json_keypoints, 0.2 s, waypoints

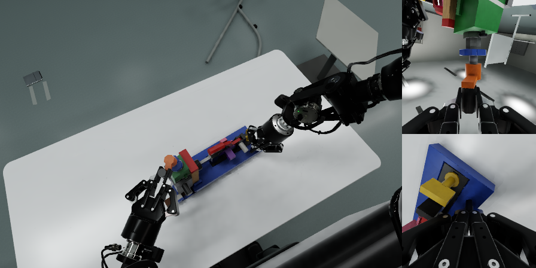R 369 -144 38, 11 34 -93, -77 -57 -30, 0. L 357 153 229, 70 -71 3, 71 69 -17, 20. Camera 136 167 847, 40 -20 -89, -45 -89 0
{"right": {"points": [355.5, -184.5, 150.2, 376.7, -138.1, 41.1, 361.3, -149.4, 35.1]}, "left": {"points": [273.0, 238.8, 225.1, 371.3, 167.0, 225.5, 342.8, 139.4, 232.5]}}

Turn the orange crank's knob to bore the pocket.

{"right": {"points": [355.7, -184.4, 150.4, 376.6, -138.0, 41.3, 361.3, -149.3, 35.3]}, "left": {"points": [272.9, 238.6, 225.3, 364.0, 160.0, 227.4, 349.9, 146.2, 230.8]}}
